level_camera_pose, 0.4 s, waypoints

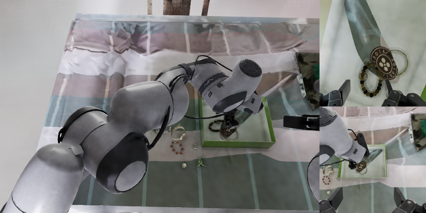R 365 568 267, 0 89 47, 100 1 -3, 88. L 255 908 437, -1 100 1, 29 1 -96, 63. Camera 964, 0 88 48, 100 0 0
R591642317500589547600501497088 L564727359499600501529501404063

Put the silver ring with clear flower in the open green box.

L551705357500600499536500407062
